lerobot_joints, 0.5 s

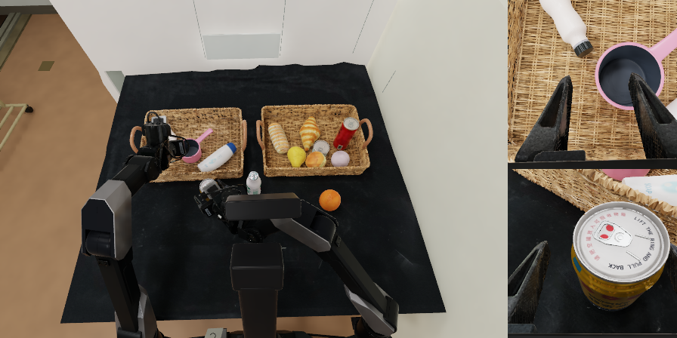R joints 61 131 -84 -48 -28 -16, 390 151 63, 76 54 -37, 58 -81 1, 93. L joints -10 100 -96 13 16 -6, 539 265 134, 72 6 -69, 8 -100 0, 50. Camera 50 9 884, 45 -2 -89, -5 -100 -1
{"right_j1.pos": 60.7, "right_j2.pos": 131.4, "right_j3.pos": -83.6, "right_j4.pos": -47.7, "right_j5.pos": -27.7, "right_j6.pos": -15.9, "right_grip.pos": 99, "left_j1.pos": -10.1, "left_j2.pos": 100.0, "left_j3.pos": -96.2, "left_j4.pos": 12.7, "left_j5.pos": 16.0, "left_j6.pos": -5.7, "left_grip.pos": 53}

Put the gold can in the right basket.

{"right_j1.pos": 60.5, "right_j2.pos": 131.5, "right_j3.pos": -83.7, "right_j4.pos": -47.8, "right_j5.pos": -27.5, "right_j6.pos": -15.9, "right_grip.pos": 100, "left_j1.pos": -10.1, "left_j2.pos": 100.0, "left_j3.pos": -96.2, "left_j4.pos": 12.7, "left_j5.pos": 16.0, "left_j6.pos": -5.7, "left_grip.pos": 53}
